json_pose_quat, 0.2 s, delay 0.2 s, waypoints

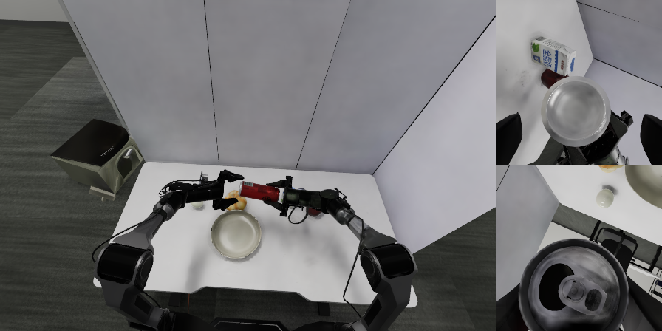R 405 -26 216, 31 87 -39, -90 13 -42, 57. L 398 92 247, 44 -79 -42, 48 -20 86, 88. Camera -61 41 955, 63 2 -78, 6 -100 3
{"right": {"position": [0.405, -0.026, 0.216], "rotation": [0.512, -0.630, 0.549, 0.201], "gripper": 0.057}, "left": {"position": [0.398, 0.092, 0.247], "rotation": [0.534, 0.772, 0.342, 0.047], "gripper": 0.088}}

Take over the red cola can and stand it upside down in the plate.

{"right": {"rotation": [0.513, -0.629, 0.548, 0.204], "gripper": 0.052}, "left": {"position": [0.407, 0.065, 0.231], "rotation": [0.532, 0.775, 0.336, 0.050], "gripper": 0.074}}
